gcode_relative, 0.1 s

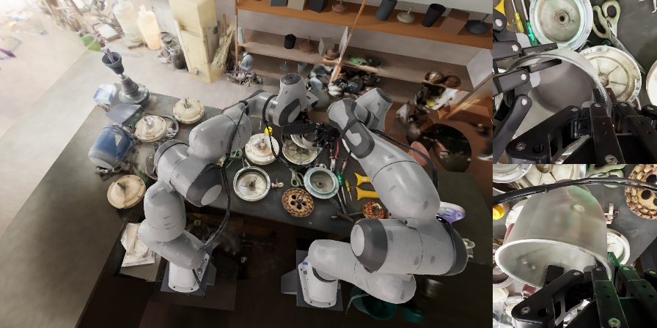R 472 -222 348, 4 39 -92, -97 -20 -13, 9. L 521 -169 338, 5 -33 -94, 8 94 -32, 8. Camera -139 45 1180, 50 3 -87, 9 -100 2

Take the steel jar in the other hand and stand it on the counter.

T1 G91 G1 X-0.6 Y1.6 Z-0.1 A0.0 B0.0 C0.0 S32.5
T2 G91 G1 X0.3 Y-0.6 Z0.6 A0.0 B0.0 C0.0 S0.0
